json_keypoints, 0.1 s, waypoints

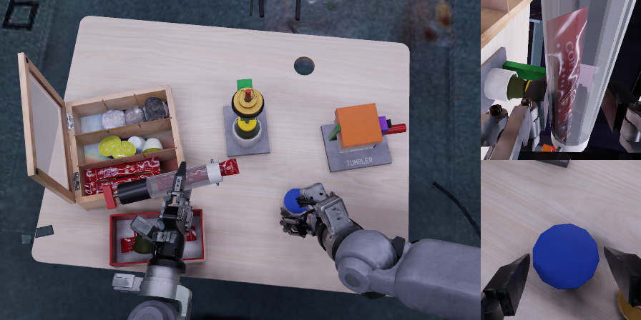R 424 -103 38, 48 33 -82, 57 -82 1, 71. L 437 125 162, 99 -5 -9, 10 14 99, 40. Camera 169 -5 1165, 29 3 -96, 9 -100 0
{"right": {"points": [366.4, -142.2, 136.2, 397.5, -65.6, 38.0, 449.7, -140.5, 38.5]}, "left": {"points": [317.2, 131.4, 172.8, 439.4, 129.5, 191.5, 433.6, 121.4, 132.4]}}

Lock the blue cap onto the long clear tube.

{"right": {"points": [369.1, -141.1, 128.5, 398.8, -63.7, 30.2, 452.3, -138.8, 30.5]}, "left": {"points": [317.0, 131.4, 172.9, 437.3, 126.7, 172.1, 435.4, 124.0, 152.3]}}
